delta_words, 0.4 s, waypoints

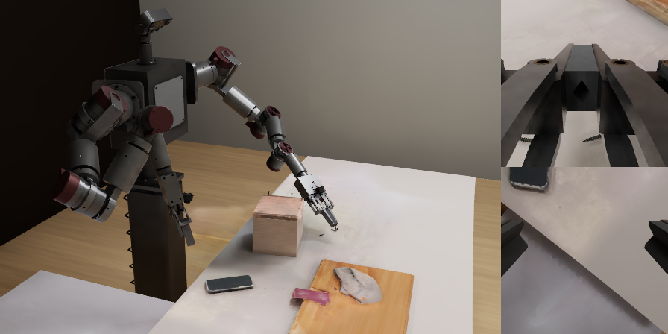R -172 709 1350, 27 96 -11, 33 -20 -92, 82. L 290 847 1760, 46 54 -71, -83 -2 -55, 0. Camera 912, 0 34 94, 100 0 0

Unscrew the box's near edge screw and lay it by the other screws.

R right 0 tipaway 0 L left 10 down 31 away 18 tipaway 2 cw 3
